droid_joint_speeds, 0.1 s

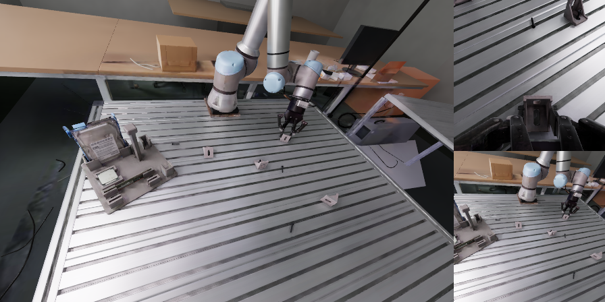R joints 131 -80 149 -169 -119 -108, 264 233 18, 43 -27 -86, -54 -84 0, 35. Camera 721 -290 508, -61 32 -73, 29 94 17

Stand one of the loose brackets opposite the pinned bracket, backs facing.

[-0.09, -0.24, 0.03, 0.17, 0.01, -0.10, 0.99]
